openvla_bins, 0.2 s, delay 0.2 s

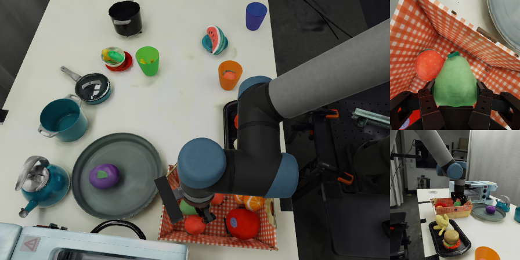R 4 179 671, -2 45 89, -43 -81 41, 55. Camera 750, 1 -46 -89

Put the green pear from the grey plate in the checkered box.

128 128 128 128 128 128 44
